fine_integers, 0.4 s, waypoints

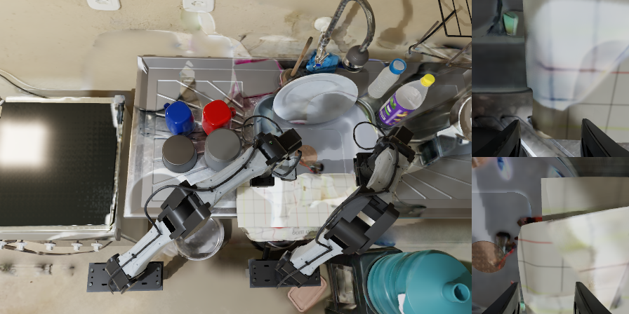R 273 -461 67, -1 -1 -100, -100 1 1, 39. L 278 -156 67, 0 -2 -100, -100 0 0, 43. Camera 0 -4 1148, 30 -7 -95, -2 -100 7
27260,-46147,6685,22027,-22248,41,3858,27823,-15553,6705,22142,-22039,235,4266

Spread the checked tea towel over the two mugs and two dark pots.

27368,-46074,6382,22224,-22319,-224,3960,27611,-14970,6097,22276,-22219,-253,4180
